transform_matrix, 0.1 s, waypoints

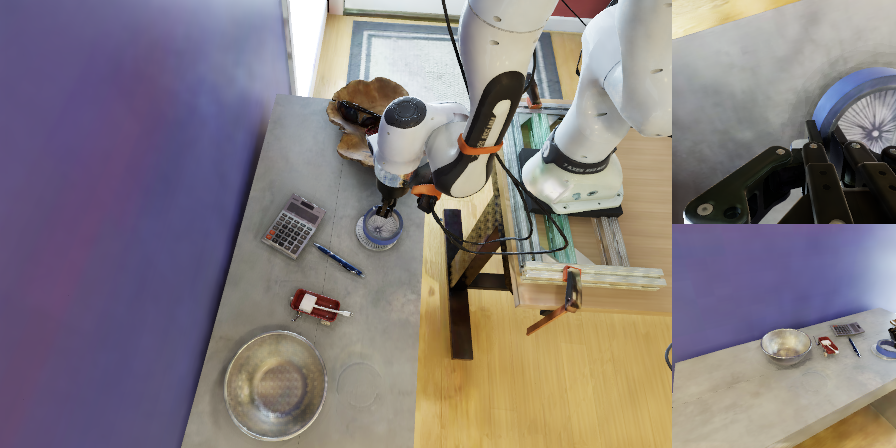R 377 83 35, -3 -1 -100, 35 94 -2, 11. Camera 470 595 937, 3 -46 -89, -100 -7 0
matrix: -0.936 0.349 -0.033 0.377 0.350 0.937 -0.006 0.083 0.028 -0.017 -0.999 0.035; gripper: 0.011

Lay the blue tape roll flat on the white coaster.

matrix: -0.939 0.344 -0.004 0.388 0.344 0.939 0.000 0.086 0.004 -0.001 -1.000 0.030; gripper: 0.000
